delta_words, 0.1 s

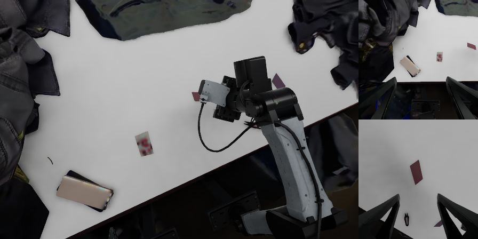R 248 601 26, -7 99 9, 24 -7 97, 75. L -101 394 -266, -17 88 45, 93 0 36, 98. Camera 701, 19 98 -6, 98 -19 0

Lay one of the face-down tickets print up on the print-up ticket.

R left 3 down 28 away 4 tipnear 4 ccw 10 tipright 4 close 5
